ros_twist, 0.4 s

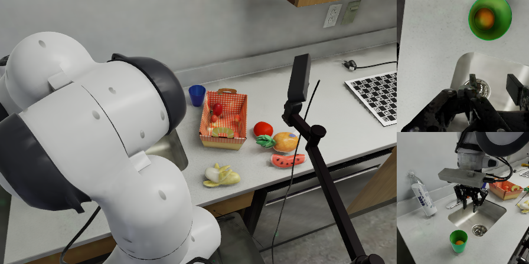R 452 187 191, -1 0 -100, 97 23 -1, 42. Camera -202 0 881, 63 -24 -73, -36 -93 0

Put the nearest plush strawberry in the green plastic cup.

twist: {linear: {x: 0.003, y: -0.284, z: 0.053}, angular: {x: 0.02, y: -0.01, z: -0.11}}
gripper: {position: 0.047}
